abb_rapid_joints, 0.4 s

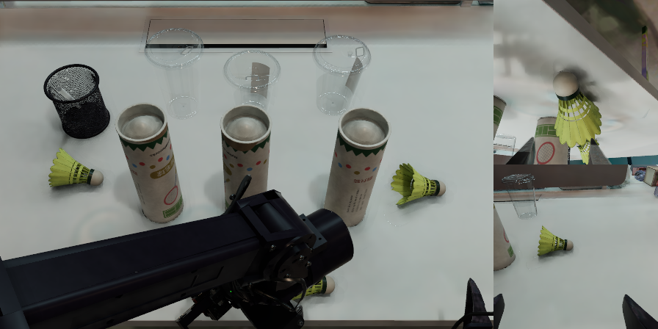R joints 0 1 0 -9 0 2, 241 -299 116, 98 1 -21, 1 -100 -5, 87. L joints -57 115 89 -68 -33 78, 279 56 79, 39 35 -85, -70 72 -2, 42. Camera -4 9 702, 59 1 -81, 1 -100 -1
T_ROB_R: MoveAbsJ [0.1,1.3,-0.1,-9.1,0.2,1.9], vmax, fine, tool0;
T_ROB_R: g_MoveTo 87.3;
T_ROB_L: MoveAbsJ [-56.6,114.8,89.0,-68.4,-32.6,78.1], vmax, fine, tool0;
T_ROB_L: g_MoveTo 41.7;

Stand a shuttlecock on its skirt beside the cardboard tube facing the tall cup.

T_ROB_L: MoveAbsJ [-56.6,114.7,89.0,-69.2,-33.1,78.2], vmax, fine, tool0;
T_ROB_L: g_MoveTo 41.1;
